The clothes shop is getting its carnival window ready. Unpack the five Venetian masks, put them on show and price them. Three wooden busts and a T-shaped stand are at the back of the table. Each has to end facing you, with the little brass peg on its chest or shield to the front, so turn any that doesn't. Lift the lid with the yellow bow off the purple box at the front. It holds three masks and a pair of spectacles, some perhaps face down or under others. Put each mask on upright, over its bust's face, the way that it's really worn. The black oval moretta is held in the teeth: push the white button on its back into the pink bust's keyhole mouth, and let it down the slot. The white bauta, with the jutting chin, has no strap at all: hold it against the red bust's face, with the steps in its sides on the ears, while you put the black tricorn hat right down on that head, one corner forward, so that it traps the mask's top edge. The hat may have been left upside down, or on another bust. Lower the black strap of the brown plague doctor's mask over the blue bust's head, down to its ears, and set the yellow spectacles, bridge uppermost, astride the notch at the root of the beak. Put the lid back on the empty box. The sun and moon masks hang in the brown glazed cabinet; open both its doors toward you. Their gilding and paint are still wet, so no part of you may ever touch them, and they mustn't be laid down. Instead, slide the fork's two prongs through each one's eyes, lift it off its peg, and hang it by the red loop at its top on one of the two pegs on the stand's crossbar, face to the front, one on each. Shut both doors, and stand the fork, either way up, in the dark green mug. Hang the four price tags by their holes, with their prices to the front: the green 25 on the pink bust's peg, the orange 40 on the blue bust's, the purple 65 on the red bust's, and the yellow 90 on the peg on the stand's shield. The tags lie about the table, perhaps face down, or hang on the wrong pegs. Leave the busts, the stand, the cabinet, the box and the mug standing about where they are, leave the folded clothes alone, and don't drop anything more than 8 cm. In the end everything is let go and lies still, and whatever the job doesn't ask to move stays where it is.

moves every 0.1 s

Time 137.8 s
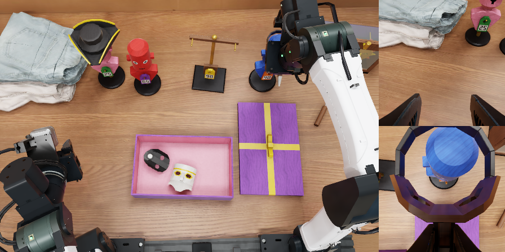C571 R558666348504591540600498495015 L429673301484556581598500520042

R505487516504494503490
R504488514503495503490
R501488512504495503490
R500491509503496503490
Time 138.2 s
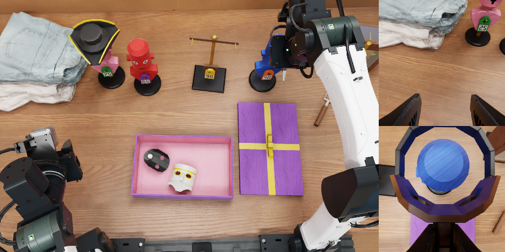C571 R560666351504591541600497496015 L429673301484556581598500520042

R500494506503496503490
R500496506504496503490
R501499506504496503490
R501501502502497503490
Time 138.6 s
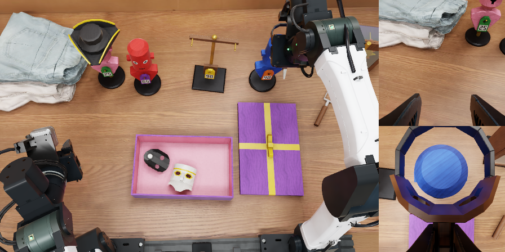C571 R561666352503591542600498497015 L429673301484556581598500520042

R500497500502497503490
R499493501503497503490
R498492501503497503490
R498492501503497503490
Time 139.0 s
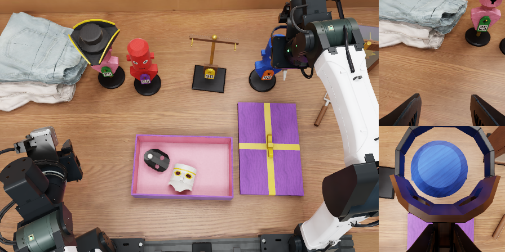C571 R561668352503591541600498497015 L429673301484556581598500520042

R498491501503497503490
R498492500502497503490
R498492499502498502490
R499492500
